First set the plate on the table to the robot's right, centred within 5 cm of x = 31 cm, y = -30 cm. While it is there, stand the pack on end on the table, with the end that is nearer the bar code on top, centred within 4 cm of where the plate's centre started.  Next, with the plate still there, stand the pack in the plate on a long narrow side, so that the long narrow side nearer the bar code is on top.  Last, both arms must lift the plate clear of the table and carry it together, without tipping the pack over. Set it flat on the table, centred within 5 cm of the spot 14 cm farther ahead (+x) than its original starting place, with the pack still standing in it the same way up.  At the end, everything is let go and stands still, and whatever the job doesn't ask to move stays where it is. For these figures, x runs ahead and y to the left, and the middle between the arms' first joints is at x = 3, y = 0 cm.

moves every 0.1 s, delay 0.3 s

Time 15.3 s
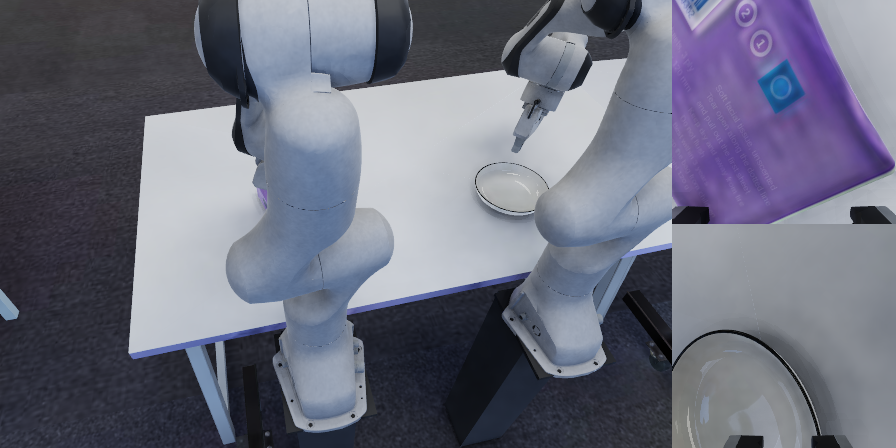C548 R617689482472589464545546577022e616562414 L478695435473596489596527491062e496556366

R470496481507502496500 L509511508498481498500
R469496482507502497500 L513511510497476497500
R469495482507502497500 L516511511496473497500
R469495482507502498500 L519511512495472497500
R468496482507503498500 L520511512495472497500
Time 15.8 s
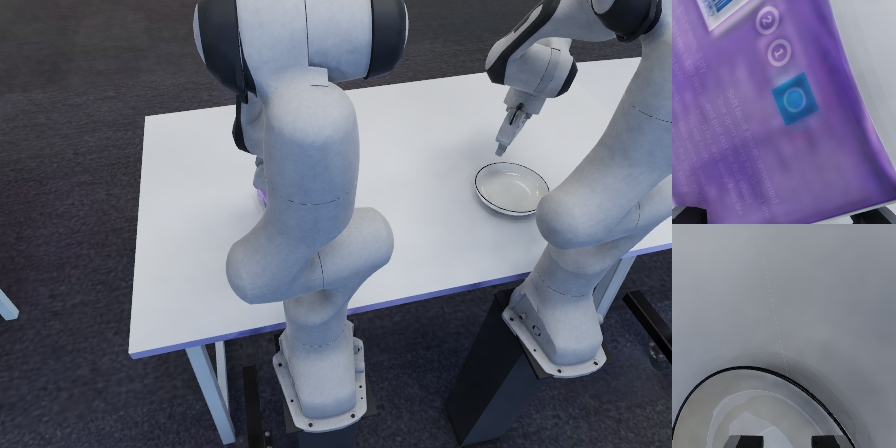C548 R606689478475592469545539580022e616559407 L478695437473596489596527505062e495557369

R468496482507503499500 L521511513495471497500
R468496482508503499500 L521512513495471497500
R468496482508503499500 L520512514495470497500
R469496482507503499500 L520512515494470497500
R469496481507503499500 L519512516494470497500
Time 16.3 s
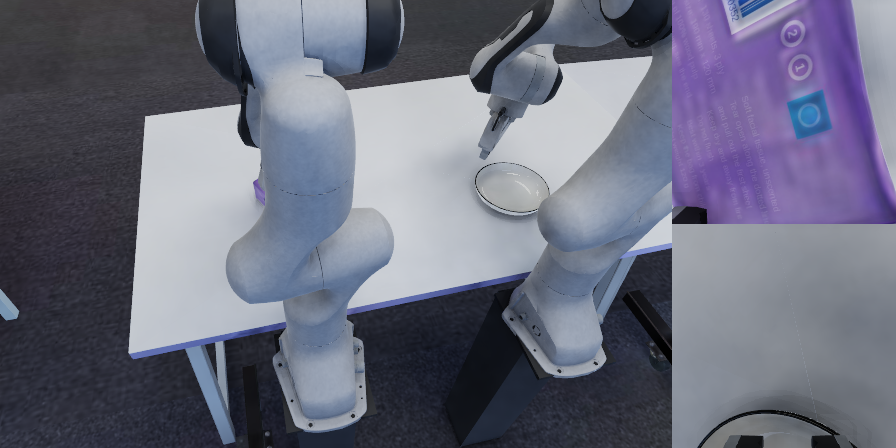C548 R595688475478594476545532583022e615558402 L481695442480596482589526537062e495558374

R469496482507503499500 L518512517495471497500
R470496482507503499500 L517512518495471497500
R470496482507503499500 L517512519495471496500
R470496482507503499500 L516512520495471496500
R471496482507503499500 L515512521496471496500
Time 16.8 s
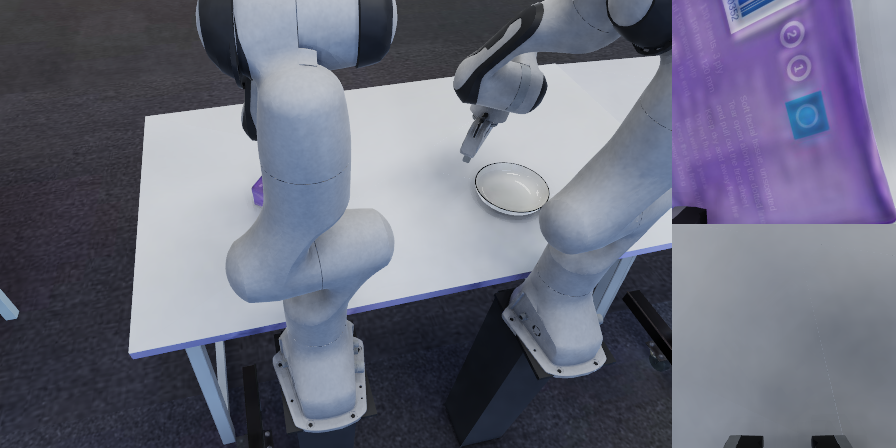C548 R584688472479596483545525586022e615557398 L485695447488596477570525567062e493559379

R471496482507502499500 L513512521496470496500
R471496482507502499500 L512512521496470496500
R471496482508503499500 L510512522496471496500
R472496482508503500500 L508512522496471496500
R472497482507503500500 L507512522496471496500
